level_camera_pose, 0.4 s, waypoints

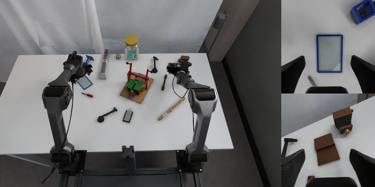R 248 881 698, 3 57 82, 92 30 -25, 83. L -366 891 629, -17 97 19, 75 0 67, 92. Camera 951, 1 87 50, 100 -1 0
R562720424503557582592530475083 L408723407483597519575500567092

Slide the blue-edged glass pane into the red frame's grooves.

R559725428504550587600501495084
